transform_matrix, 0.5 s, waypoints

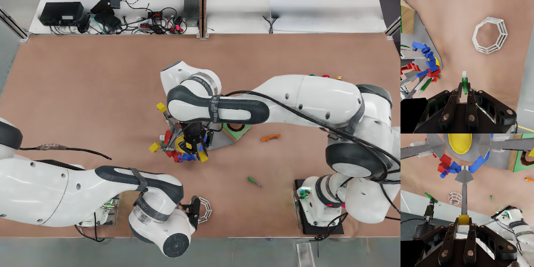R 113 16 285, -57 -26 -78, 45 -89 -4, 26. L -35 150 143, 39 17 -90, -92 13 -37, 14. Camera -83 20 1058, 34 0 -94, 0 -100 0
right matrix: 0.687 0.453 -0.569 0.113 0.374 -0.891 -0.258 0.016 -0.623 -0.035 -0.781 0.285; gripper: 0.026
left matrix: -0.059 -0.918 0.392 -0.035 -0.977 0.135 0.168 0.150 -0.207 -0.373 -0.904 0.143; gripper: 0.014

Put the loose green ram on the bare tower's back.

right matrix: 0.688 0.454 -0.566 0.113 0.373 -0.890 -0.261 0.016 -0.623 -0.032 -0.782 0.285; gripper: 0.000
left matrix: 0.339 -0.807 0.484 -0.036 -0.941 -0.286 0.183 0.130 -0.009 -0.517 -0.856 0.131; gripper: 0.000
